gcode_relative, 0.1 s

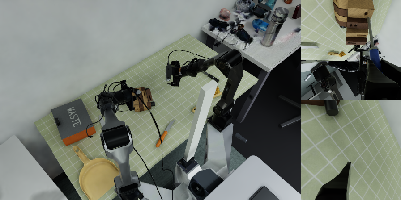R 372 -283 84, 67 3 -74, 63 -56 54, 92. L 303 11 215, 14 -83 -55, 78 -25 58, 16. Camera -321 443 1147, 47 -39 -79, -64 -77 0

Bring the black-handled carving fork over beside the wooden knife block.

T1 G91 G1 X-1.2 Y-13.6 Z-2.3 A-0.4 B1.4 C-2.2 S93.2
T2 G91 G1 X0.1 Y-0.3 Z-0.6 A0.0 B0.0 C0.0 S0.0
